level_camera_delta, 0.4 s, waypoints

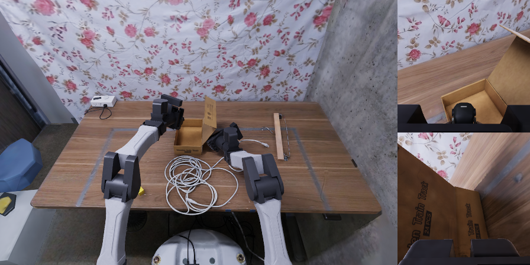R 15 775 708, -46 31 83, 44 89 -9, 0. L -112 690 750, 38 42 82, 90 6 -44, 31. Camera 837, -1 71 70, 100 2 0

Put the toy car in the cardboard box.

R500500500500500500501 L555501516500492495469
